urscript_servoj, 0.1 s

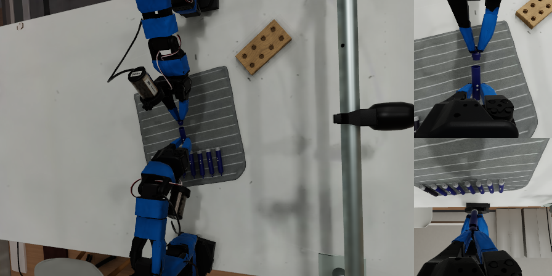R joints 2 -18 45 2 93, -15 -29 116, -2 87 -50, -100 -2 0, 4. L joints -7 4 7 48 -87, -10 28 92, 0 -51 -86, -100 0 0, 11. Camera -263 -25 665, 34 7 -94, -94 -1 -34
servoj([0.0334, -0.3078, 0.7934, 0.0351, 1.6178]) # right
rq_move(245) # right
servoj([-0.1298, 0.0679, 0.1244, 0.8379, -1.5176]) # left
rq_move(229) # left

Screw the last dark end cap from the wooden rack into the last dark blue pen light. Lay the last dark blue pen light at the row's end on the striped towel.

servoj([0.0341, -0.2513, 0.7710, -0.0040, 1.6189]) # right
rq_move(255) # right
rq_move(255) # left
